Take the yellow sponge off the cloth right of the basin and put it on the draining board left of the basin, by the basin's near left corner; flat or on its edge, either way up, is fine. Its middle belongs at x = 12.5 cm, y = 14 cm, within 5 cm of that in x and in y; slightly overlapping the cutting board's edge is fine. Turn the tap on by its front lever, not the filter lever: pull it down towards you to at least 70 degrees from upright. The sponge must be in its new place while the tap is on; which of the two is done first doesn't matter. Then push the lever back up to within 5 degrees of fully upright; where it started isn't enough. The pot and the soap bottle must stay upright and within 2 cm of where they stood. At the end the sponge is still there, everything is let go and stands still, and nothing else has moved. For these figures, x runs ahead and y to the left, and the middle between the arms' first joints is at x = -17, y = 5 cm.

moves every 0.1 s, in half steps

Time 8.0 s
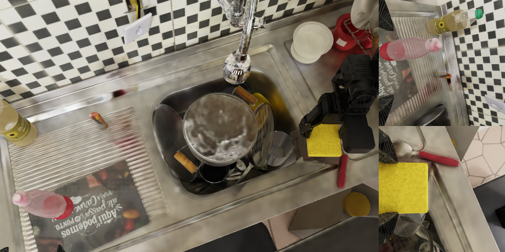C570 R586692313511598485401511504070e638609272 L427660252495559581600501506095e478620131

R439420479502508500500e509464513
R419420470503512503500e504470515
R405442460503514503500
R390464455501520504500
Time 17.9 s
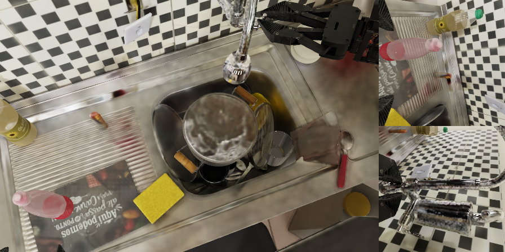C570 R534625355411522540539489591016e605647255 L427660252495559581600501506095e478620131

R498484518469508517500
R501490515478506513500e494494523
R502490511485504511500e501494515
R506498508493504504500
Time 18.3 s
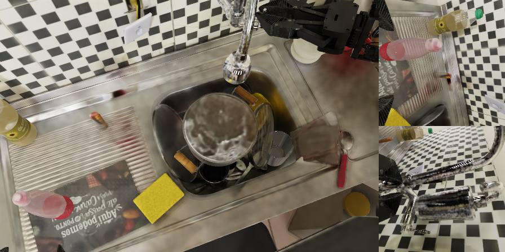C570 R533624357410521539541507591016e603646260 L427660252495559581600501506095e478620131

R506496508
R506496508
R506498508
R506498508
R506498508
R506498508
R506496508
R506496501502504499518
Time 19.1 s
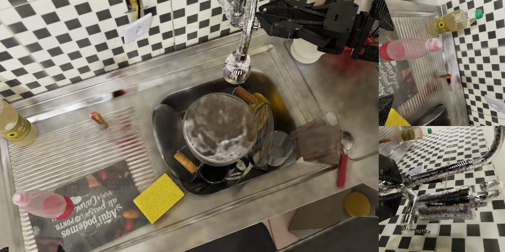C570 R533624357411521540542508590018e603646260 L427660252495559581600501506095e478620131

R505494495502504499518
R522490485500500500523
R540490479500500500514
R564486464500500500529
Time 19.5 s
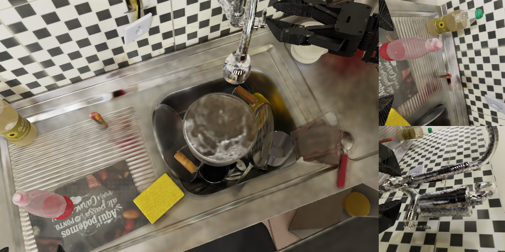C570 R539622354411521540543507590043e605646257 L427660252495559581600501506095e478620131

R575486444500500500524
R576490440500502498538
R569496436500502500527
R553498449500502500527
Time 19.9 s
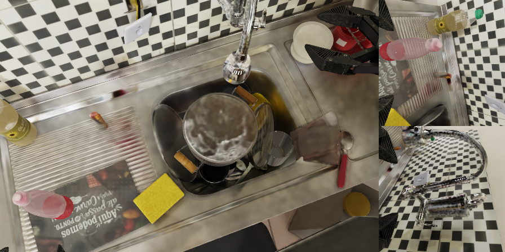C570 R553619342411521541543507590082e611647247 L427660252495559581600501506095e478620131

R538500462498500500516e524496459
R518498478500500500509e520494478
R510502494
hold
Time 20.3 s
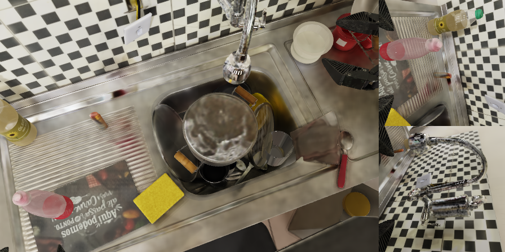C570 R557620339411521541543507590094e614646242 L427660252495559581600501506095e478620131

hold
hold
hold
hold
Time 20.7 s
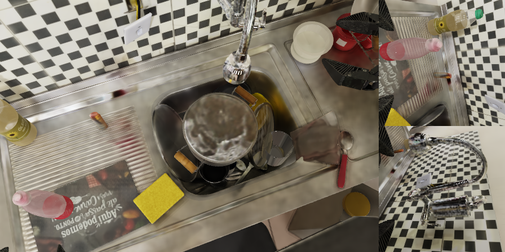C570 R557620338411521541543507590094e614646242 L427660252495559581600501506095e478620131

hold
hold
hold
hold
